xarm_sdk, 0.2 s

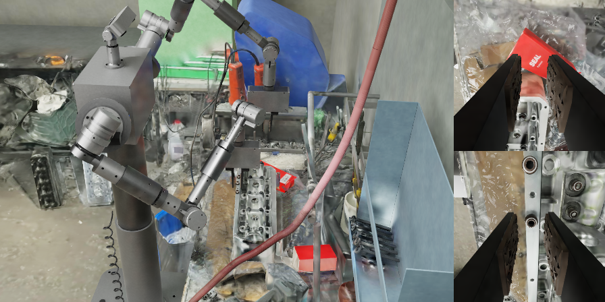R 373 -117 180, 0 0 -100, 100 4 0, 19. L 459 145 248, 0 0 -100, 100 5 0, 19. Camera 487 -1560 1301, -9 82 -56, 99 10 0
right.set_servo_cartesian([373.2, -116.6, 179.6, -179.9, -0.3, 92.2])
right.set_gripper_position(211)
left.set_servo_cartesian([459.4, 144.7, 248.3, -180.0, 0.0, 92.8])
left.set_gripper_position(205)

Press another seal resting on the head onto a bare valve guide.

right.set_servo_cartesian([373.3, -115.7, 176.8, -180.0, -0.2, 92.2])
right.set_gripper_position(209)
left.set_servo_cartesian([459.2, 144.8, 248.1, -179.9, -0.1, 92.8])
left.set_gripper_position(202)
